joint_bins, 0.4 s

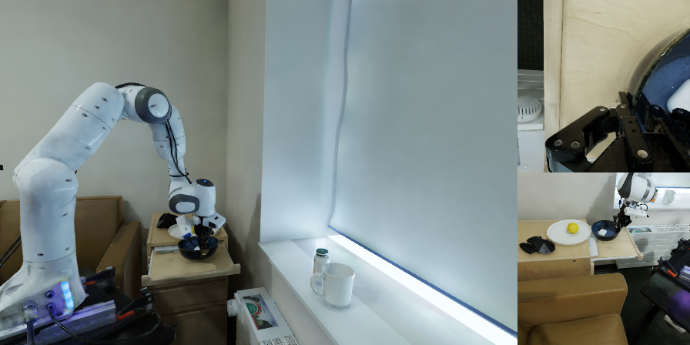R joints -6 35 10 -129 38 171 -8, 542 51 198, 13 23 -96, 47 84 27, 14. Camera -207 -846 709, 78 61 -13, 62 -79 0

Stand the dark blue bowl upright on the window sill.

132 119 124 124 126 122 132 0
